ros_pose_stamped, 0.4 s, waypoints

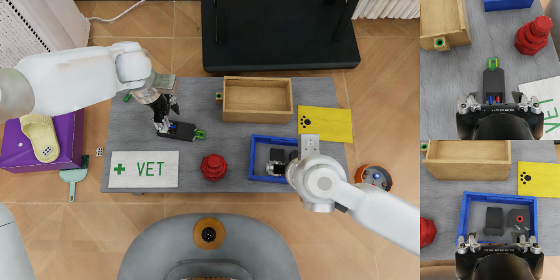R 376 -214 366, 35 -2 -94, -4 -100 1, 65. L 516 101 353, -6 -25 -97, -98 20 1, 69. Camera 155 -4 1198, 34 0 -94, -1 -100 0
right_pose: {position: {x: 0.3763, y: -0.2143, z: 0.3656}, orientation: {x: 0.984, y: -0.018, z: 0.176, w: 0.007}}
right_gripper: {position: 0.0654}
left_pose: {position: {x: 0.5160, y: 0.1011, z: 0.3530}, orientation: {x: 0.628, y: -0.767, z: 0.081, w: 0.103}}
left_gripper: {position: 0.0692}

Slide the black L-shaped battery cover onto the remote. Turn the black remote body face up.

right_pose: {position: {x: 0.3771, y: -0.2131, z: 0.3521}, orientation: {x: 0.990, y: -0.049, z: 0.133, w: 0.005}}
right_gripper: {position: 0.0663}
left_pose: {position: {x: 0.5157, y: 0.1011, z: 0.3528}, orientation: {x: 0.628, y: -0.767, z: 0.081, w: 0.102}}
left_gripper: {position: 0.0700}
